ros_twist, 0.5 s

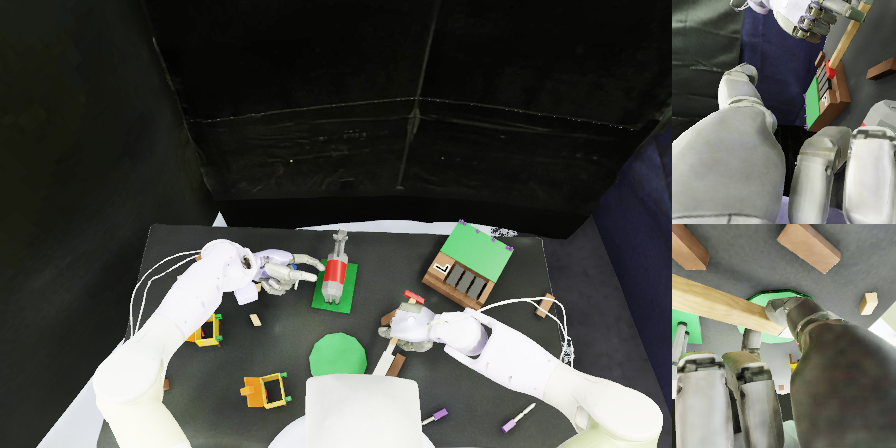R 378 -127 106, 1 15 -99, -62 -77 -12, 15, tips -37 -92 191, -35 -111 191, -18 -81 94, 4 -77 91, 19 -89 78. L 496 73 226, -47 -87 -13, 53 -17 -83, 95, tips -59 50 196, -60 162 193, -19 77 97, 5 76 97, 19 85 80. Camera 75 38 1285, 47 -2 -88, -2 -100 1

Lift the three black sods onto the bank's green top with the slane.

right_twist: {linear: {x: 0.020, y: 0.199, z: 0.089}, angular: {x: -0.57, y: -0.50, z: 0.85}}
right_gripper: {position: 0.000}
right_thumb: {thumb_x: 0.000, thumb_y: 0.000, thumb_z: 0.000}
right_index: {index_x: 0.000, index_y: 0.000, index_z: 0.000}
right_middle: {middle_x: 0.000, middle_y: 0.000, middle_z: 0.000}
right_ring: {ring_x: 0.000, ring_y: 0.000, ring_z: 0.000}
right_little: {little_x: 0.000, little_y: 0.000, little_z: 0.000}
left_twist: {linear: {x: 0.000, y: 0.000, z: 0.000}, angular: {x: 0.00, y: 0.00, z: 0.00}}
left_gripper: {position: 0.095}
left_thumb: {thumb_x: 0.000, thumb_y: 0.000, thumb_z: 0.000}
left_index: {index_x: 0.000, index_y: 0.000, index_z: 0.000}
left_middle: {middle_x: 0.000, middle_y: 0.000, middle_z: 0.000}
left_ring: {ring_x: 0.000, ring_y: 0.000, ring_z: 0.000}
left_little: {little_x: 0.000, little_y: 0.000, little_z: 0.000}
